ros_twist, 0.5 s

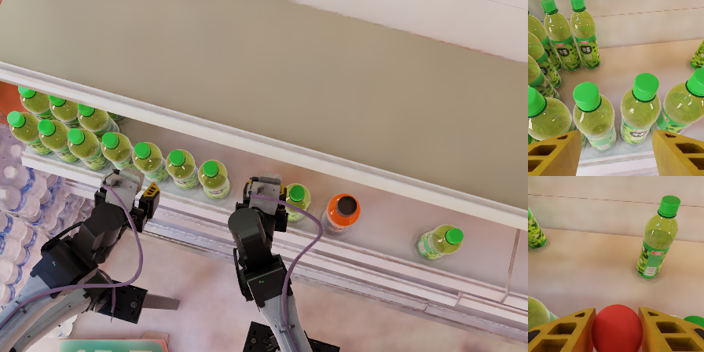R 309 -83 232, 88 11 -47, 14 -99 3, 29. L 239 163 249, 86 -10 -50, -11 -99 1, 50. Camera 56 -145 1495, 21 6 -98, 28 -96 0

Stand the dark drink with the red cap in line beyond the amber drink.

right_twist: {linear: {x: 0.001, y: -0.001, z: -0.001}, angular: {x: -0.01, y: -0.01, z: 0.00}}
right_gripper: {position: 0.000}
left_twist: {linear: {x: 0.000, y: 0.000, z: 0.000}, angular: {x: 0.00, y: 0.00, z: 0.00}}
left_gripper: {position: 0.050}
